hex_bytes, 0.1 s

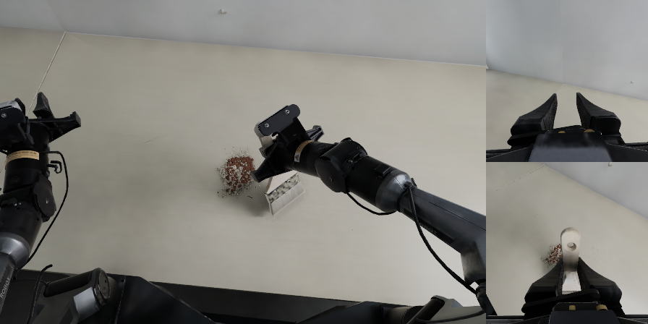R 60 623 332, -41 75 52, 79 0 62, 23. L -381 512 363, -30 16 94, 95 -1 31, 35. Camera 790, 1 90 43, 100 -1 0

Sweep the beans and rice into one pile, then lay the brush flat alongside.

7968E185B79671A8DCFFF800800800800800800A4A
